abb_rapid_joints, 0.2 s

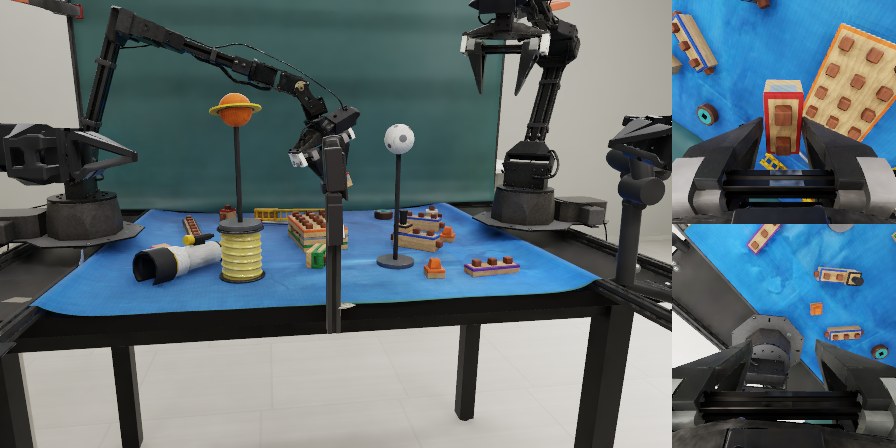R joints 43 -31 15 -2 104 -10, -125 -326 328, -1 6 -100, 60 80 4, 55. L joints 3 19 0 6 49 62, 50 -42 144, 11 -37 -92, -44 81 -38, 31. Camera -979 107 274, 96 -14 -22, -15 -99 0
T_ROB_R: MoveAbsJ [43.1,-30.9,14.6,-2.0,103.7,-10.4], vmax, fine, tool0;
T_ROB_R: g_MoveTo 55.5;
T_ROB_L: MoveAbsJ [3.4,18.8,-0.3,6.4,49.4,62.3], vmax, fine, tool0;
T_ROB_L: g_MoveTo 30.8;

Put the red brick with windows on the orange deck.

T_ROB_R: MoveAbsJ [50.1,-28.3,13.9,0.0,104.4,0.2], vmax, fine, tool0;
T_ROB_R: g_MoveTo 56.3;
T_ROB_L: MoveAbsJ [4.3,20.8,-2.6,5.2,56.1,68.5], vmax, fine, tool0;
T_ROB_L: g_MoveTo 20.1;
